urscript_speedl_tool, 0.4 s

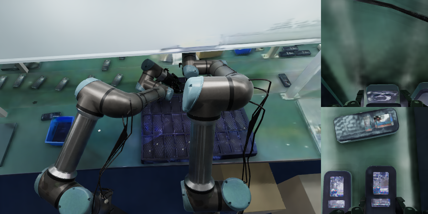R 167 996 829, 9 100 1, 2 0 -100, 46. L 123 1020 827, 71 71 1, -2 0 100, 56. Camera 1028, -1 83 55, 100 2 0

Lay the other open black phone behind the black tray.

speedl(in_tool([-0.005, -0.001, 0.007, -0.01, 0.03, 0.00]), a=5) # right
rq_move(237) # right
speedl(in_tool([0.000, 0.000, 0.000, 0.00, 0.00, 0.00]), a=5) # left
rq_move(92) # left
